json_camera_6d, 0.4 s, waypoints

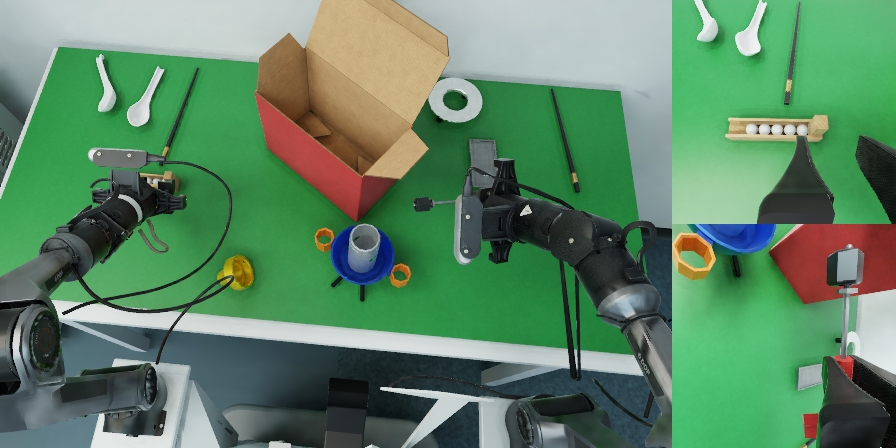R 207 -35 757, -32 -25 91, -5 -96 -28, 14. L -310 -68 868, 5 -38 92, 100 8 -2, 43. Camera 861, 0 -38 -93
{"right": {"position": [0.207, -0.035, 0.757], "rotation": [-0.947, 0.131, -0.294, -0.046, -0.959, -0.280], "gripper": 0.014}, "left": {"position": [-0.310, -0.068, 0.868], "rotation": [0.070, -0.920, -0.386, 0.996, 0.085, -0.020], "gripper": 0.043}}

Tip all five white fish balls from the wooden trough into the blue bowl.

{"right": {"position": [0.163, -0.017, 0.739], "rotation": [-0.921, 0.212, -0.328, -0.048, -0.894, -0.444], "gripper": 0.000}, "left": {"position": [-0.309, -0.068, 0.868], "rotation": [0.069, -0.920, -0.386, 0.996, 0.083, -0.020], "gripper": 0.042}}
